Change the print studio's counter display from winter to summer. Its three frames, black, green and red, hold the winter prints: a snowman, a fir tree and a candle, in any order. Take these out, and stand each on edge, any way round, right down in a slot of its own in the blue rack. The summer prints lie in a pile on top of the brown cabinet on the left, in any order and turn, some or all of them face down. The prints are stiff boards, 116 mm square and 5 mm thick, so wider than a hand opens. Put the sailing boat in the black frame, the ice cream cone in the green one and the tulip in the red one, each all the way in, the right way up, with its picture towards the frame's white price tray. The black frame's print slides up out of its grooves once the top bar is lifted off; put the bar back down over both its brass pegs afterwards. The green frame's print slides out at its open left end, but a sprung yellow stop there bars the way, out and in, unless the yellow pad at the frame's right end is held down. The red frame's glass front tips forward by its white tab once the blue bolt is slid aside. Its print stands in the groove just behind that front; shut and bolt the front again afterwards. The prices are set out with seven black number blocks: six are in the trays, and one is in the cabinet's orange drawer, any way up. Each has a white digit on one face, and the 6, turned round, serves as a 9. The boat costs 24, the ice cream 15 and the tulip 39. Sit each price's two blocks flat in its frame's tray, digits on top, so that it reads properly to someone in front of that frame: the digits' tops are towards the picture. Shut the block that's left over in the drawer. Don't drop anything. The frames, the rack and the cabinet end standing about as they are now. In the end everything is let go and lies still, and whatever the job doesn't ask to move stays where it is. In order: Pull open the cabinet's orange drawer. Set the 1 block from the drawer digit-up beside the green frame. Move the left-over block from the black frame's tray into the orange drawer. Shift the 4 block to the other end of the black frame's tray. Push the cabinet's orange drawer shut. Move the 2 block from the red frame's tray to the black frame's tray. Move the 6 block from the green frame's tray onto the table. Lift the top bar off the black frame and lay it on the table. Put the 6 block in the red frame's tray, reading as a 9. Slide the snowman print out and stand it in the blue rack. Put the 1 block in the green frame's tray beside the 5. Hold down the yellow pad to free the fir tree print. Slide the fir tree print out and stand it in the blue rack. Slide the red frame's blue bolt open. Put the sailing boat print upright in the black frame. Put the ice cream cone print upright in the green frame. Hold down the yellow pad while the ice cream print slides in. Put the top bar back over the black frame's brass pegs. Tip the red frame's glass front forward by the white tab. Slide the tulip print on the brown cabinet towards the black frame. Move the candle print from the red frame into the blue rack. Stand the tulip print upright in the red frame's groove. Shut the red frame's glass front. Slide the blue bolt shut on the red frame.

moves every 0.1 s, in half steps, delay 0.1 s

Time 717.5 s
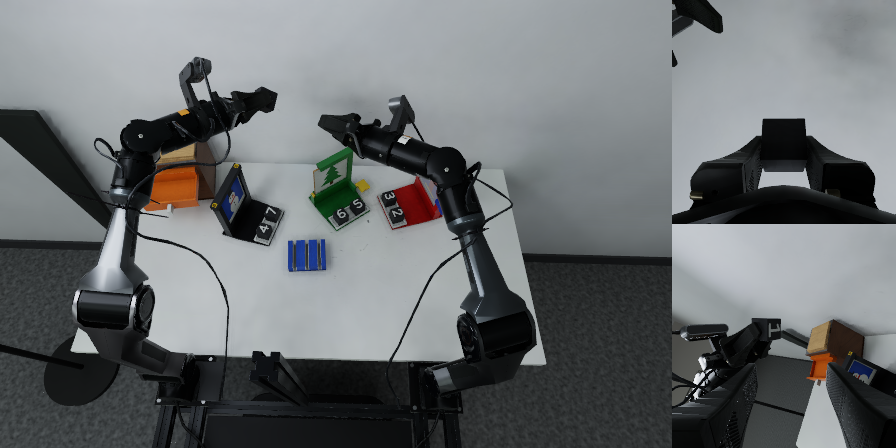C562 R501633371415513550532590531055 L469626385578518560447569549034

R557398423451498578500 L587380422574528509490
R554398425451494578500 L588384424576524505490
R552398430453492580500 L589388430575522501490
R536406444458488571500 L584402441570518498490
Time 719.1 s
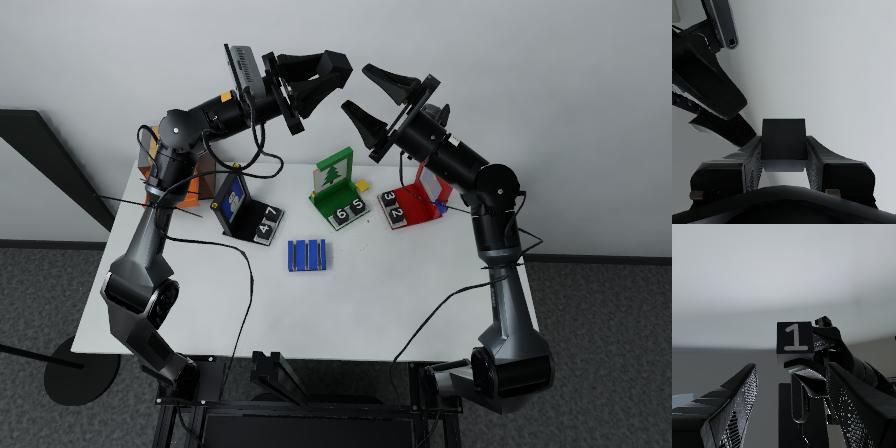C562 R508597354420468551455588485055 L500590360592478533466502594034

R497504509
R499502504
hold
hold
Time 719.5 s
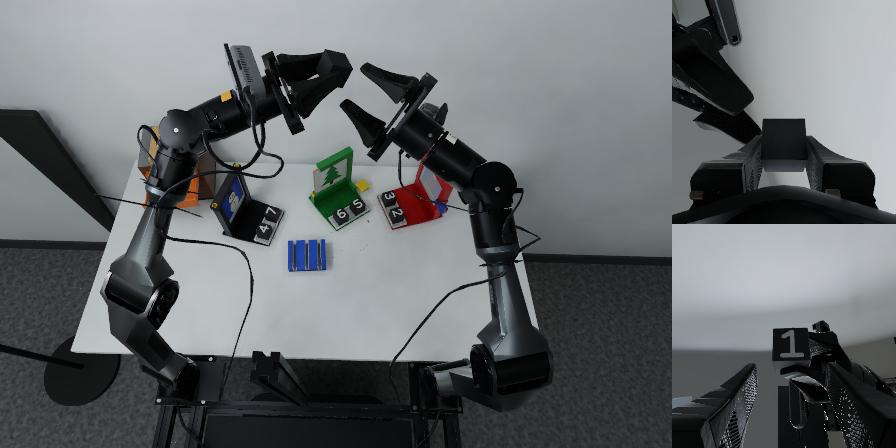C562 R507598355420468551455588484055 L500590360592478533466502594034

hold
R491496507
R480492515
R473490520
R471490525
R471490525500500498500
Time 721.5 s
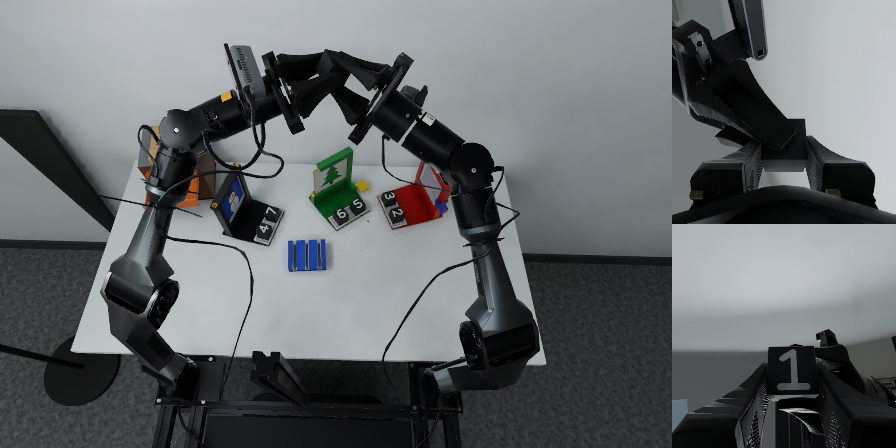C562 R500595361420469551456589484034 L500590360592478534466502594034

R500500500500500500467
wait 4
L500500498500500502517
L500500498500500502517
L500500500500500502514
hold
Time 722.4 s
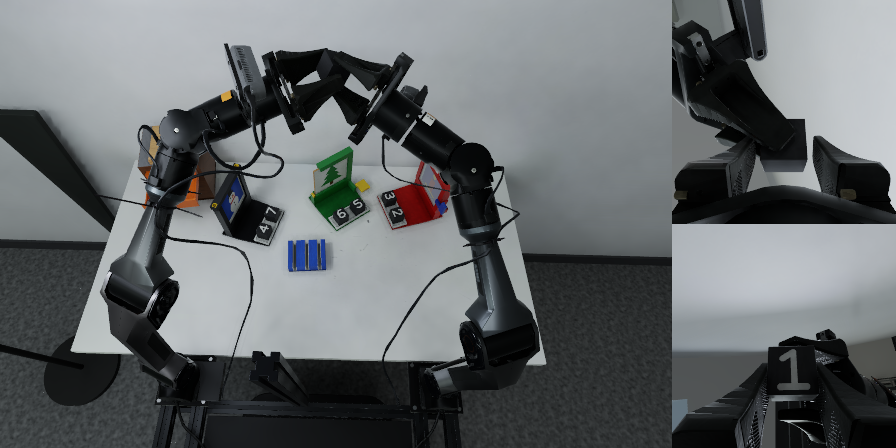C562 R500595361420469551456589484034 L500590360592479534466502594049

hold
hold
hold
L478506491
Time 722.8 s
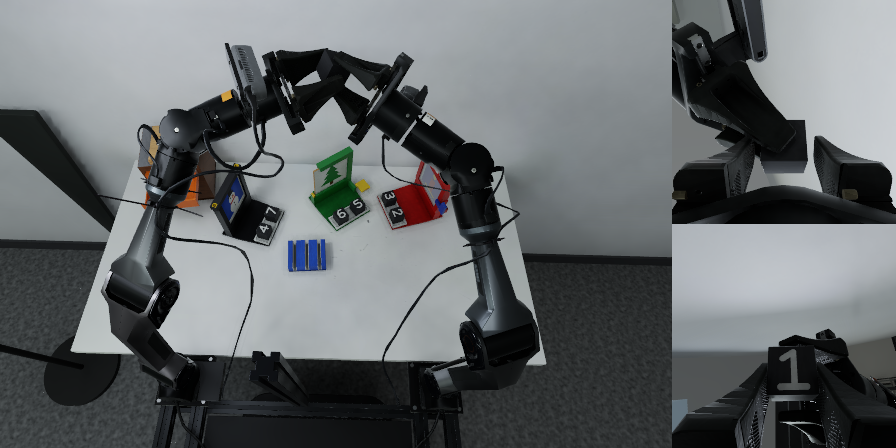C562 R500595361420469551456589484034 L500590360592479534466502594050

L459512486
L446514480
L441506470
R513526508499508494490 L459498472
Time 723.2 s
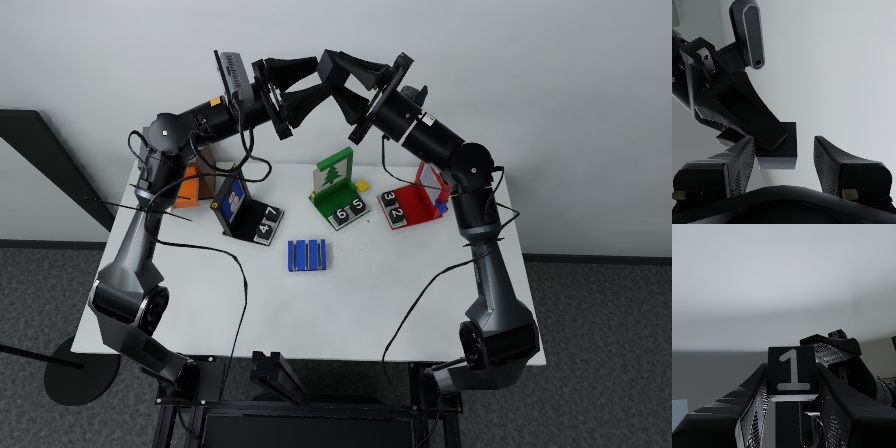C562 R500595361420469551456589484034 L493594359592481534466504594050

R524554515498518488490 L479494479
R533602519502528471490 L490492487
R541630518506536461490 L495494491
R539650514513538450490 L495494491
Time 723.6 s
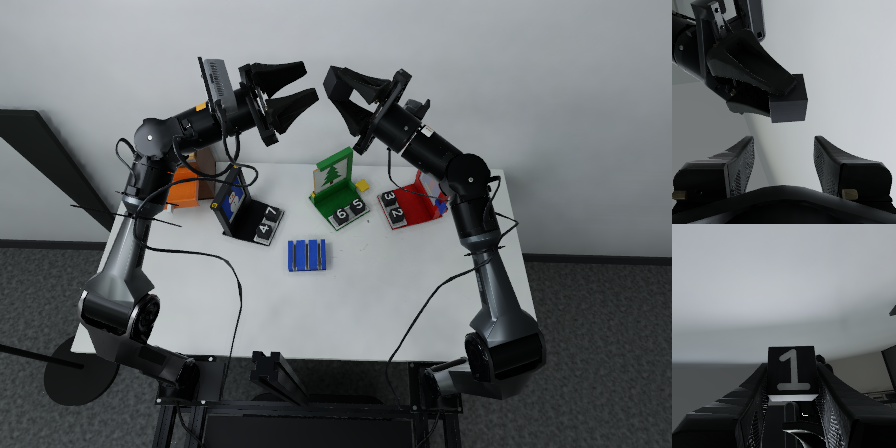C562 R503607364422477559463592486034 L491594357592480534466503594050

R534658513516536445490 L497494492
R527660508517532439490 L497496494
R523660505517528437490
R522658501516524433490
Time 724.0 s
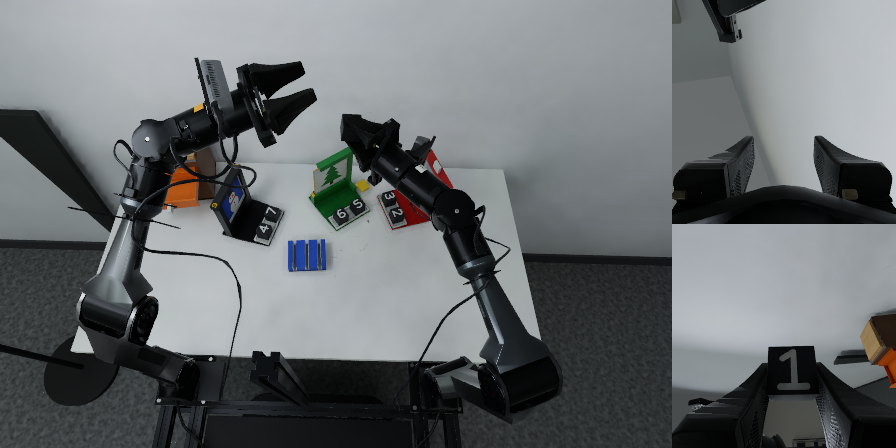C562 R508634367431496572491600497034 L490593356592479533466502594050

R522660501514520431490
R522660499511516428490
R520660499511514426490
R522658497509510422490
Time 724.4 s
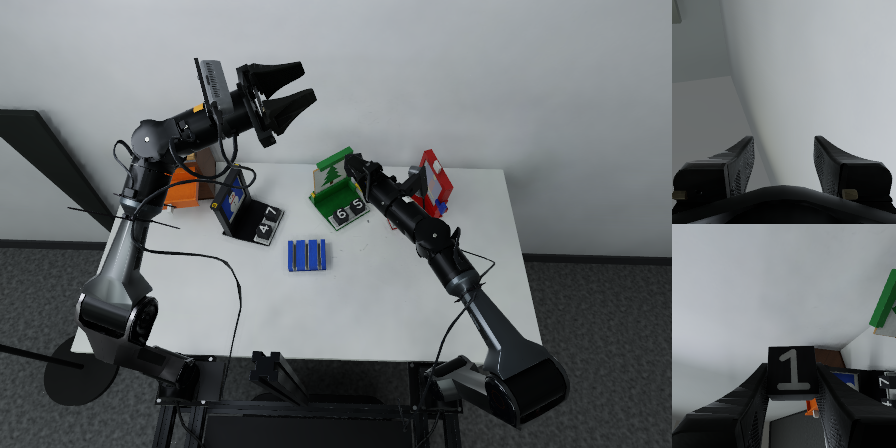C562 R513665367444519581534594501034 L490593356592479533466502594050

R522662499506508418490
R522670501501504415490
R522672501497504413490
R524672498491502412490
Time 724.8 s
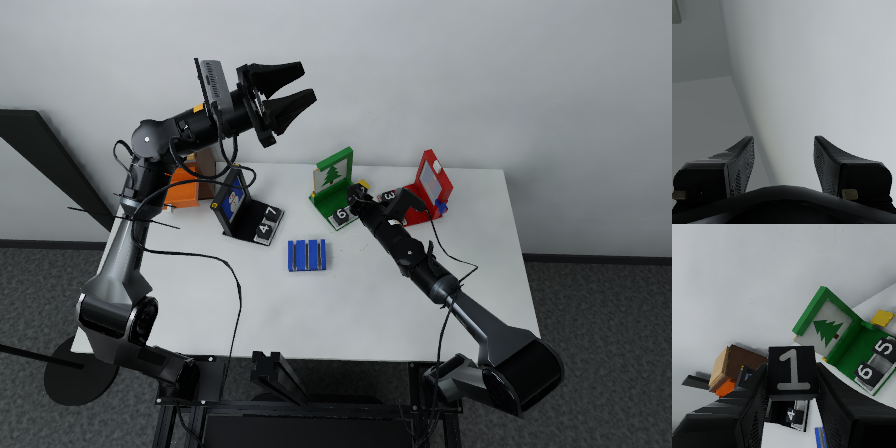C562 R516688367458538583569573502034 L490593356592479533466502594050

R526670496487500413490
R527670492485498413490
R527670492484496418490
R523652493486496433490
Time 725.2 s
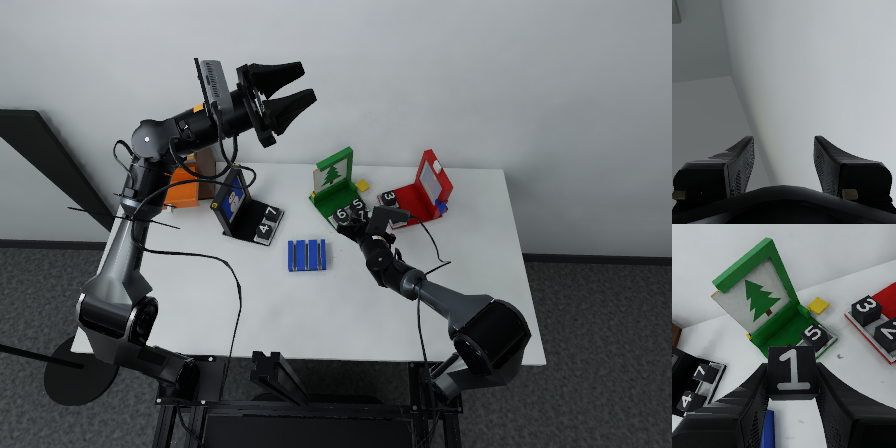C562 R520716367481558579595532498034 L490593356592479533466502594050

R519632493488496449490
R511598494494496471490
R505572495498496486490
R503540495
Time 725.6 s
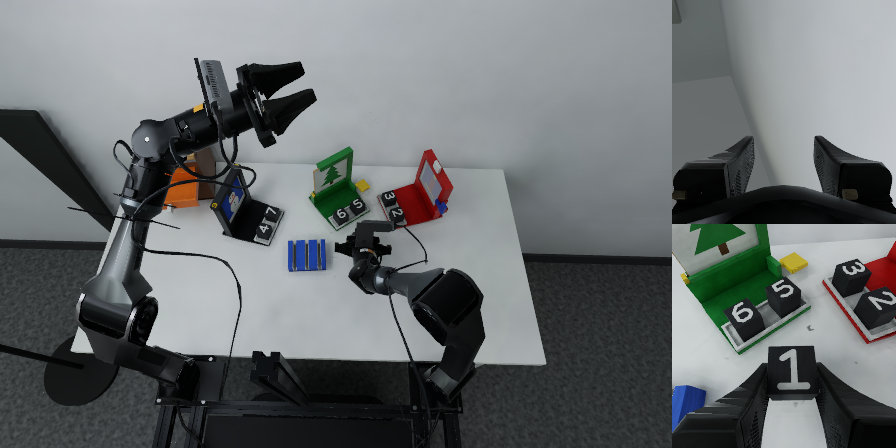C562 R522736366497567575600506499033 L490593356592479533466502594050

R501520496
R503506495
R503504495
R505504495
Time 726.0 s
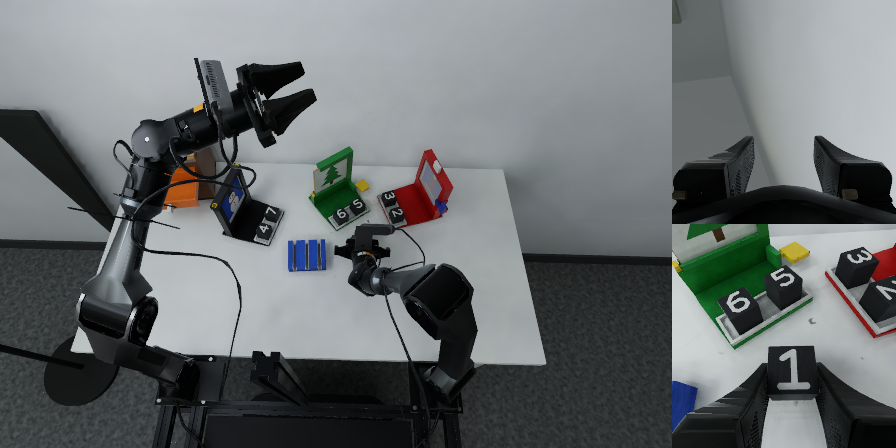C562 R522739366497566575600506499033 L490593356592479533466502594050

R505504495
R503504495
R502502498
hold
